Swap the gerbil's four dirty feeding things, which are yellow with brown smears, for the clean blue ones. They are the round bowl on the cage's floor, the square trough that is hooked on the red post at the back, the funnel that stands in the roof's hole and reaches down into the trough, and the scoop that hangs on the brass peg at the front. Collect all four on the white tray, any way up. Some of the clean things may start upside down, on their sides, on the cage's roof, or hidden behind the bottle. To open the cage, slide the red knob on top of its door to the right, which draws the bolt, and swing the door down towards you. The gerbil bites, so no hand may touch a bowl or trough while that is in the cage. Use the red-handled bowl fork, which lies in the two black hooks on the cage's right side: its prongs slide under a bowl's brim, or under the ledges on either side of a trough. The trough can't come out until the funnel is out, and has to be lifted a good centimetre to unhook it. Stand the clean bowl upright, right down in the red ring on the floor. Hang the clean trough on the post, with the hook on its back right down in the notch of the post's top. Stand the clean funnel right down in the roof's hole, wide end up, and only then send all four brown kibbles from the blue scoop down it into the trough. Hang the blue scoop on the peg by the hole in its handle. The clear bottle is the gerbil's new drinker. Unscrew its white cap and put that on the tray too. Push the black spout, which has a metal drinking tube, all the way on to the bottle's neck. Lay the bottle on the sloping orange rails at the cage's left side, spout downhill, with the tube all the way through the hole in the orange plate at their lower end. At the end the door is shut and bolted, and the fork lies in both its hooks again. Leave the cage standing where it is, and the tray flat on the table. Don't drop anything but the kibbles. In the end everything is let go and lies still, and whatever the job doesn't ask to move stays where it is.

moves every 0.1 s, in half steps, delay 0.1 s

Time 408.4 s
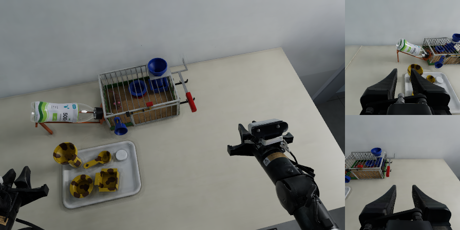C561 R552652324481548586598500521034 L405653292483545587598501519030

hold
hold
hold
hold
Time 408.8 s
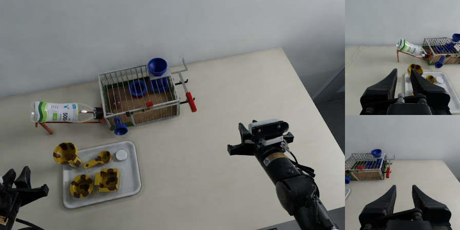C561 R553652324481546587598499521034 L405653292483545587598501519030

hold
hold
hold
hold
